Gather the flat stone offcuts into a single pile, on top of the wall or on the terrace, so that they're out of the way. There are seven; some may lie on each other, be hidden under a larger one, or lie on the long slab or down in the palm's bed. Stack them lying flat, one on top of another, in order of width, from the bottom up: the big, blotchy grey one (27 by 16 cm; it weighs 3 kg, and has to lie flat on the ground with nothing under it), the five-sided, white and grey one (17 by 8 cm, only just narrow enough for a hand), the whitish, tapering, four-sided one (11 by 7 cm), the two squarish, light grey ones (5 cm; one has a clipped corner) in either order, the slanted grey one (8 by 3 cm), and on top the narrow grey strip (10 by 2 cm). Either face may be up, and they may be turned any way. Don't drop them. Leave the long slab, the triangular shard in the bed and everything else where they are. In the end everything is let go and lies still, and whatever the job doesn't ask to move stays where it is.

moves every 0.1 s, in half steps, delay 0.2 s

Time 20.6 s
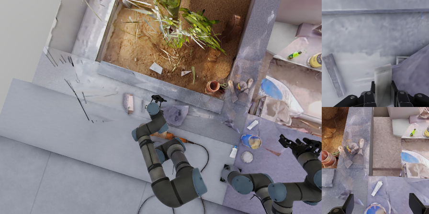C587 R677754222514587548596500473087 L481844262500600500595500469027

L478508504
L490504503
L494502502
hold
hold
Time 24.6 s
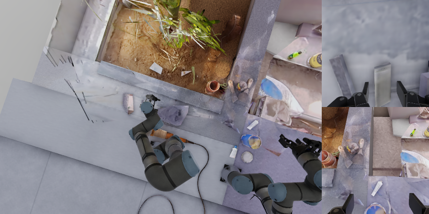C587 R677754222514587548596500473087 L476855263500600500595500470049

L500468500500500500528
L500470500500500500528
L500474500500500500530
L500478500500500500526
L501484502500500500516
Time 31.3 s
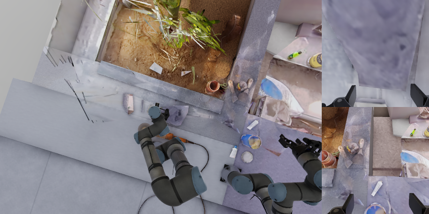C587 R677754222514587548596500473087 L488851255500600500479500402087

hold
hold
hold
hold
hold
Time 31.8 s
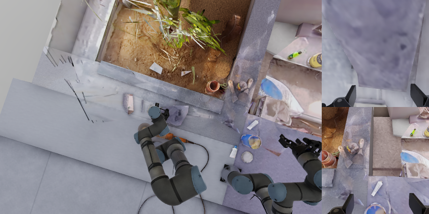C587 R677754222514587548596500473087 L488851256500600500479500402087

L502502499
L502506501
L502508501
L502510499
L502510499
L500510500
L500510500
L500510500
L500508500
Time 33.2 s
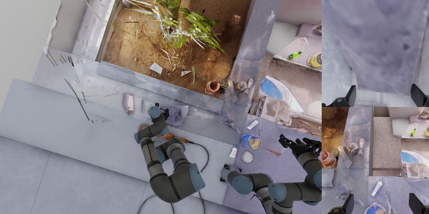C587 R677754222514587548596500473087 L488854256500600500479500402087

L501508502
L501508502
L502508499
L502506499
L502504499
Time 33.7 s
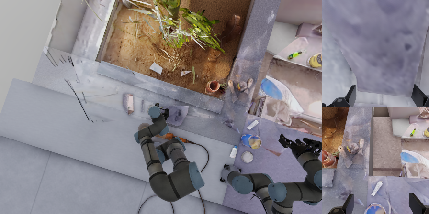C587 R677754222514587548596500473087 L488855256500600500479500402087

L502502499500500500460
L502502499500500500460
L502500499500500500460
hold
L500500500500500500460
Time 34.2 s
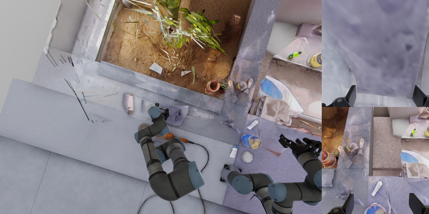C587 R677754222514587548596500473087 L488856256500600500479500402081

L500500500500500500460
L500500500500500500460
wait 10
L502496499497500503490
L502492499493500506490
L504488499490500509490
L504484499486502510490
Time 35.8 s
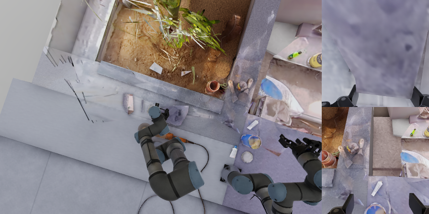C587 R677754222514587548596500473087 L488856256499600500479499402081

L504482499487502512490
L504480499485500512490
L507480504487504514490
L509480510489506513490
L515480519495510512490
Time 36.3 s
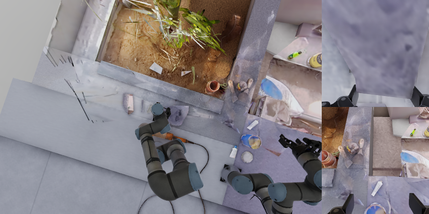C587 R677754222514587548596500473087 L489853255493599492479491403081

L519482526499514511490
L523482531503516510490
L525484533504518509490
L528484534506518507490
L530486535506520507490
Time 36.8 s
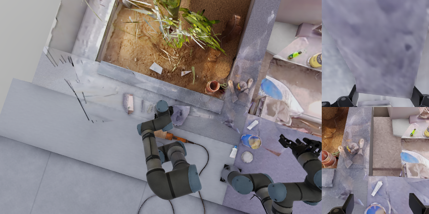C587 R677754222514587548596500473087 L491851258487599491475488404081

L532488535507520504490
L534490534507520504490
L535490532507520502490
L537492532507520502490
L539492529507520502490
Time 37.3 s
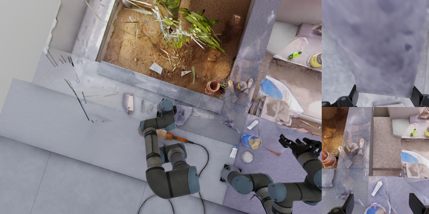C587 R677754222514587548596500473087 L496849263483598496465490407081

L540492527507518502490
L542492524507518502490
L543492524509518502490
L543494522509518502490
L542494520509518502490
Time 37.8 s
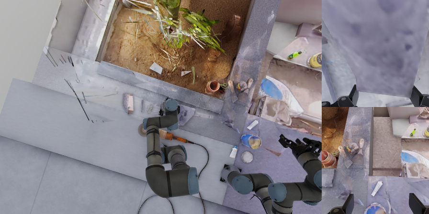C587 R677754222514587548596500473087 L501849266482598500457492410080

L533494516506514500490
L532496512506512500490
L532496510506510498490
L529498509504508499490
L528498505506508498490
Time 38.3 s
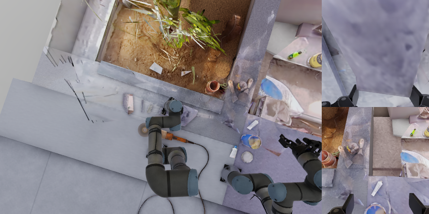C587 R677754222514587548596500473087 L507848269481598505449495414080

L527500501506506498490
L527500499506504498490
L524500496
L521500494
L519498495
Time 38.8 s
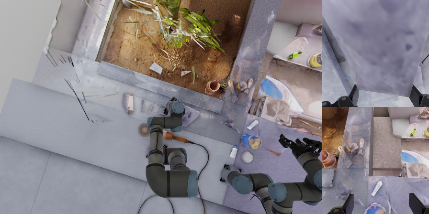C587 R677754222514587548596500473087 L511848269482598508446497416080

L517498495
L517498495504500499490
L515498496
L514498496
L512498497
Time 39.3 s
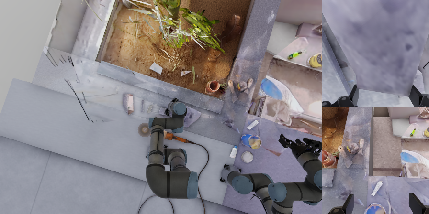C587 R677754222514587548596500473087 L514848268482598509446498416080

L512498497
L510498497
L510498497
L510498497
L510500497
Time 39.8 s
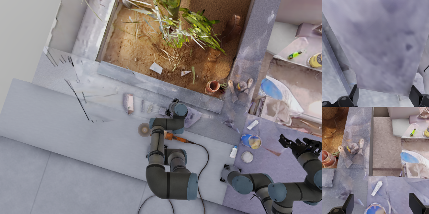C587 R677754222514587548596500473087 L515848267483598510446499416080

L510500497
L508500498
L508500498499502498490
L508500498
L510500497
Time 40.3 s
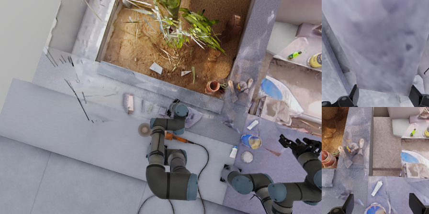C587 R677754222514587548596500473087 L517848267483598510446499416080

L510500497
L508500498
L506500498
hold
hold
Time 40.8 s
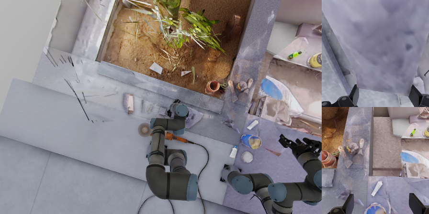C587 R677754222514587548596500473087 L517848267483598510446499416080

hold
L506496498
L508492498502500501490
L511488495503500503490
L513484494505500505490
L515482494506500507490
L517482493506500507490
L525486491
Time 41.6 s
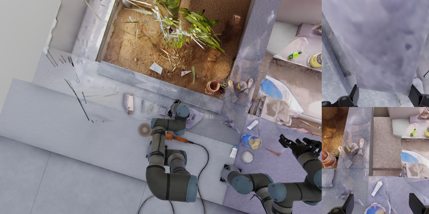C587 R677754222514587548596500473087 L519847266482598511446500416079

L532490489
L530492490
L534498489499500498490
L536504488
L533504491497500497490
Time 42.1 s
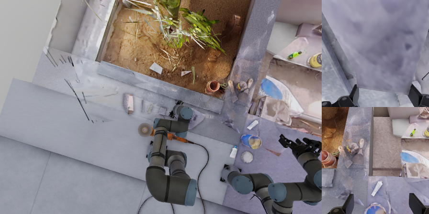C587 R677754222514587548596500473087 L523846264480597513446500416079

L537508490497500495490
L500500500500500500490
L500500500
L485494506
L485494506
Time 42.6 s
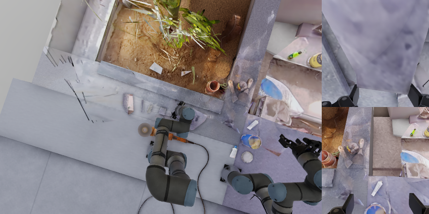C587 R677754222514587548596500473087 L526847263481597512446500416079

L485494506
L489494505
L493496504
L495496503
L495496503
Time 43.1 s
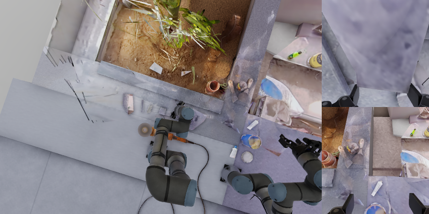C587 R677754222514587548596500473087 L524847263481597512446499416079

L495496505
L497502505498500499490
L497508505493500498490
L499514504489500497490
L499518504484498496490
L499516504484498496490
L501516504484498494490
L501516504484500494490
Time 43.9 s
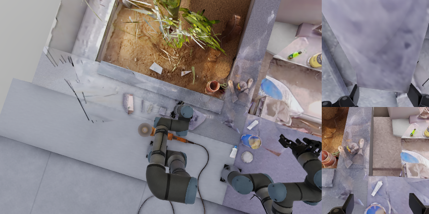C587 R677754222514587548596500473087 L524849263482598507446496416079

L501514504486500493490
L501512504488500495490
L501512502489500497490
L501510502489500497490
L501510502491500496490
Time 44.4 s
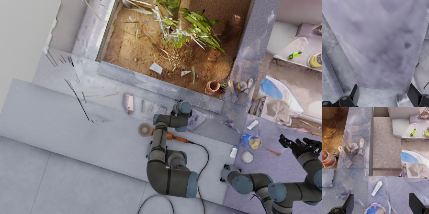C587 R677754222514587548596500473087 L524851264484599499446491416079

L501510502491500496490
L501508502491500496490
L501508502493500496490
L501508502493500498490
L500508500493500498490
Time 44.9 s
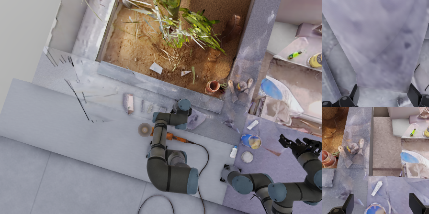C587 R677754222514587548596500473087 L524853264486599495446488417079

L500506500
L500506500
L500506500
L501506502498500499490
L501506502
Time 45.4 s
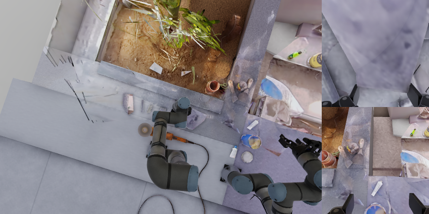C587 R677754222514587548596500473087 L524854264487599492446486417079

L501506502496500499490
L501506502
L501506502
L501504502
hold
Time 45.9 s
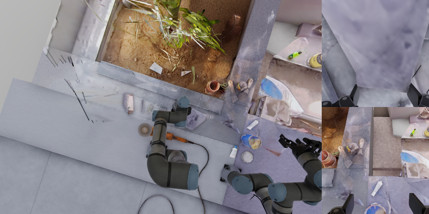C587 R677754222514587548596500473087 L524855264487599490446485417079

hold
L501502502499500498514
L501502502499500498509
L501502502499500498509
L500500500499500498509
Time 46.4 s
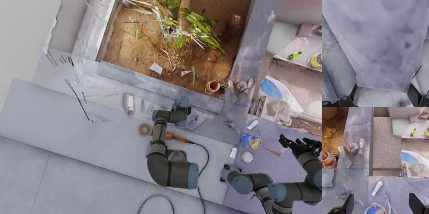C587 R677754222514587548596500473087 L524855264487599490446484417078

L500500500499500498509
hold
hold
hold
hold
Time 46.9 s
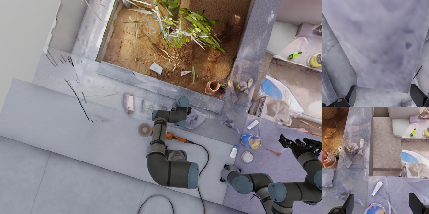C587 R677754222514587548596500473087 L524856264488599489446485417087

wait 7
L502502499
L504504499498500499500
L504506499
L505506497497502495500
L505506497497502495500
L505506497498502494500
L503506497498502494500
L503508495497502495500
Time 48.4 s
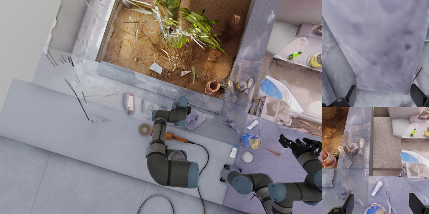C587 R677754222514587548596500473087 L524856263490599488445484418087

L503508497497502495500
L503508497497502495500
L503506497497500495500
L503506497497500495500
L503506495498500494500
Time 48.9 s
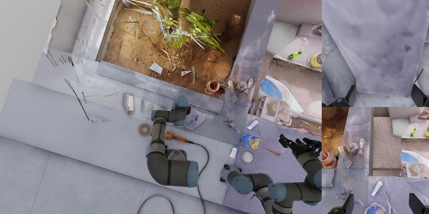C587 R677754222514587548596500473087 L525857263492599487444485418087

L505508495498502494500
L503506495
L501504498
hold
L500502500499500498460
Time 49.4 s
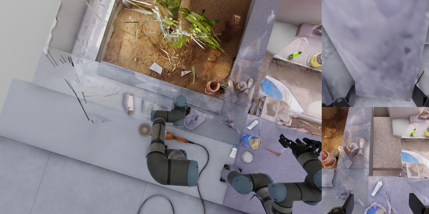C587 R677754222514587548596500473087 L526858262495599486443486419087

L500502500499500498460
L500502500499500498460
hold
L499500498498500501460
L499500498498500501460
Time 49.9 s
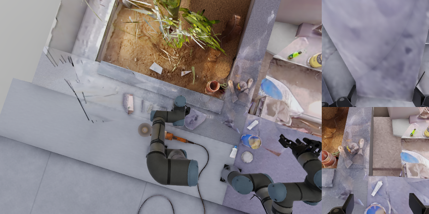C587 R677754222514587548596500473087 L526858262496599486443486419083

L499500498498500501460
hold
hold
hold
hold
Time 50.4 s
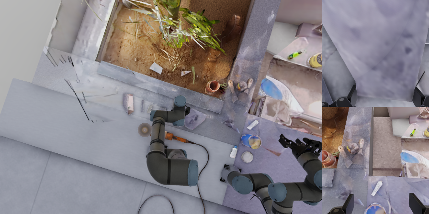C587 R677754222514587548596500473087 L526858262496599486443486419083

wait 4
L500496500503500503490
L502490499506500507490
L502482499513500509490
L504476501521502509490
L505470503525502510490
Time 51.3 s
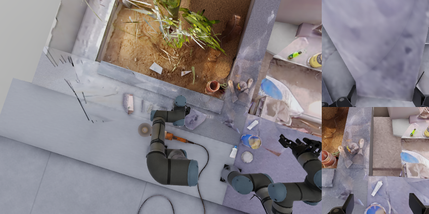C587 R677754222514587548596500473087 L526858262495599486443485419083

L507468504529502509490
L507468502529502509490
L509468502529502509490
L511470501527502507490
L513474501522502506490
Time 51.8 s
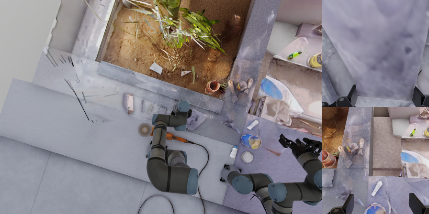C587 R677754222514587548596500473087 L526854262489599499443493418083

L516480500516502504490
L518486499511502501490
L522490498506502500490
L524494498
L526496497
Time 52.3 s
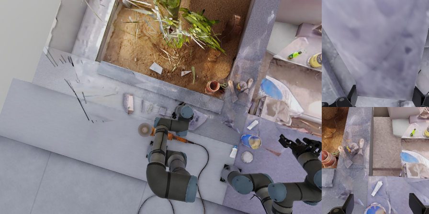C587 R677754222514587548596500473087 L528851261486599508443498418083

L526498497
L527498499501502498490
L527500499
L527500499
L528500497
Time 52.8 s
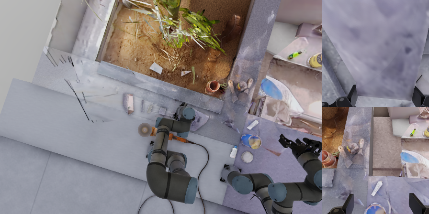C587 R677754222514587548596500473087 L531851261486599508442498419083

L528500497501502498490
L528500497
L528500497501502498490
L529500499499502498490
L529500499
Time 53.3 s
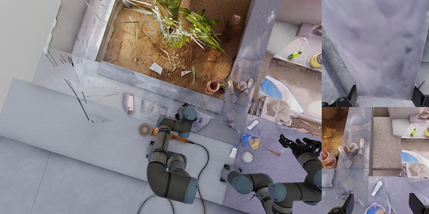C587 R677754222514587548596500473087 L534851260486599508441499419083

L527500499499502498490
L522498498
L520498499
L520498499501502498490
L518498499
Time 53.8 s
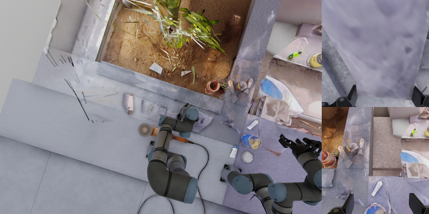C587 R677754222514587548596500473087 L537852259487599507441498419083

L518500499
L518500499
L517498502
L517498502501502498490
L515498502
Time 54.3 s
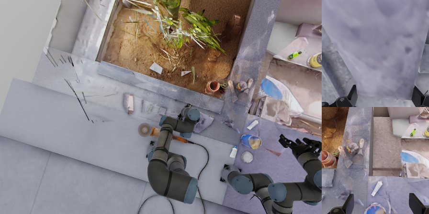C587 R677754222514587548596500473087 L540852258487599507440498420083

L515498502
L515498500
L513498501
L513498501
L513498501
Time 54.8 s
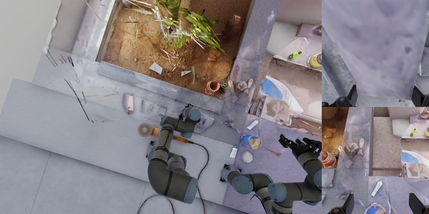C587 R677754222514587548596500473087 L541852258488599507440498420083

L513498501
L513498503
L513496503
L513496503
L513496501501502498490
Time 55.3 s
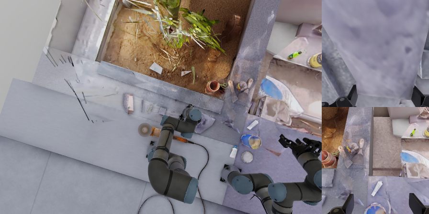C587 R677754222514587548596500473087 L542852258488599507440498420083

L511498501
L509498502
L509498502
L507498502
L507498502
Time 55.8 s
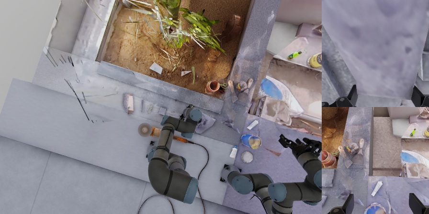C587 R677754222514587548596500473087 L543852257488599507439498421083

L505498503
L505496503
L505496503
L505496503
L505496503
L505496503
L505496503
L505496503
L505496503
L505504503499500496490
L503512503498500494490
L503518503496500493490
L501524504496500491490
L501526504495500489490
L503526503493500489490
L503524503496500491490
L503520503496500493490
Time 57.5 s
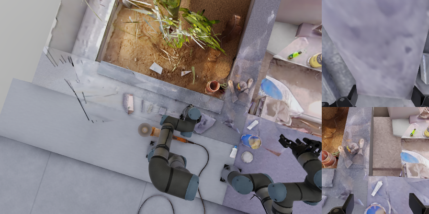C587 R677754222514587548596500473087 L543856257492600504439498421083

L503516503496500493490
L503514503498500494490
L503508503
L503506503
L503502503501500498514
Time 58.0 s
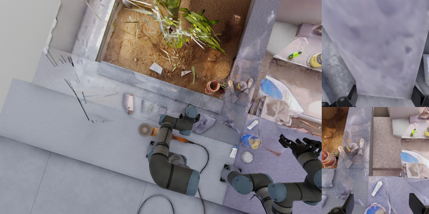C587 R677754222514587548596500473087 L543859257495600501439498421083

L503500503501500498505
L503498503501500498505
L503498503499500498505
L503498503501500498505
L501498504
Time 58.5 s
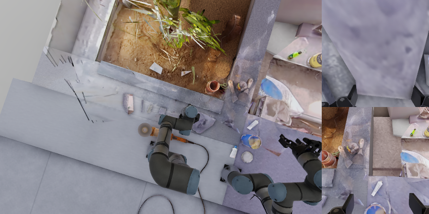C587 R677754222514587548596500473087 L544859257496600501439498421087

L501498504
L501498504
hold
hold
hold
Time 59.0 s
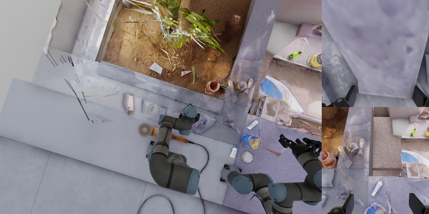C587 R677754222514587548596500473087 L544859258497600502439499421087

hold
L502488499
L502476499
L502472499
L502466499
L501462498
L501456498
L501460498
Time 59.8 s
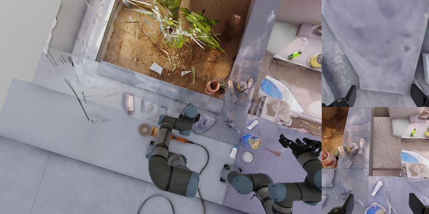C587 R677754222514587548596500473087 L544856258497600502439500421087

L501470498
L501480498
L501490498
L501494498
hold
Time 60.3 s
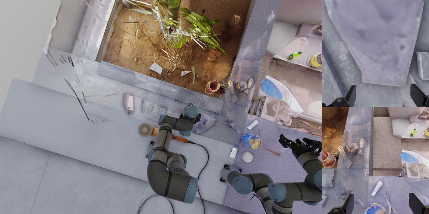C587 R677754222514587548596500473087 L544851258497600502439500421087

hold
hold
hold
hold
hold
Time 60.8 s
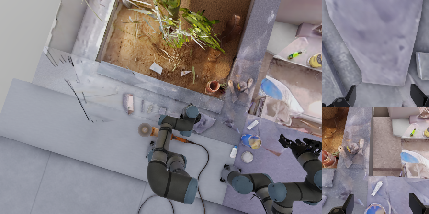C587 R677754222514587548596500473087 L544850258497600502439499421087

L493500506500494500500
L479500522500482500500
L452498544500462500500
L417498570500436500500
L378496592499412498500
L338496609499388498500
L299494615501368498500
